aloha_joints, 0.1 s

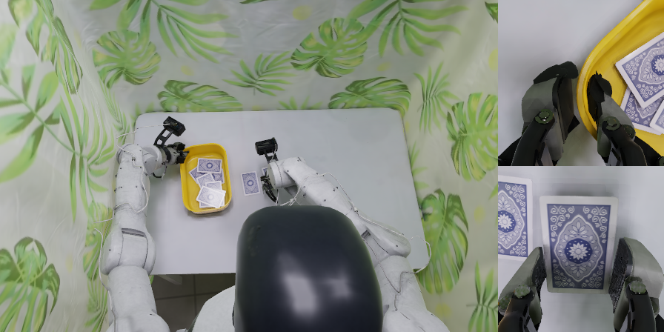R joints -34 -78 27 -67 -41 32 66, 516 -41 48, 32 11 -94, 25 -97 -3, 55. L joints 34 -71 -65 -30 61 -41 -36, 616 271 52, 46 -43 -78, -57 -82 11, 8. Camera 55 43 1251, 39 0 -92, -2 -100 -1
[0.602, -1.234, -1.131, -0.531, 1.068, -0.712, -0.633, 0.07, -0.593, -1.356, 0.475, -1.161, -0.720, 0.557, 1.154, 0.46]

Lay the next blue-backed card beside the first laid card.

[0.602, -1.234, -1.131, -0.531, 1.068, -0.712, -0.633, 0.00, -0.617, -1.375, 0.488, -1.114, -0.720, 0.588, 1.120, 0.44]
